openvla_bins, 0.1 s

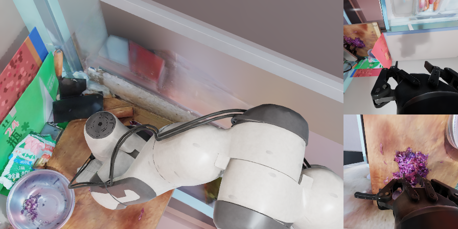R -157 164 1244, -1 42 91, -94 -30 13, 43. L -255 513 702, -45 17 88, -47 79 -39, 88. Camera 1250, 0 -41 -91

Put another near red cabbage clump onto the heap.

128 128 128 128 128 128 123 128 128 128 128 128 128 255
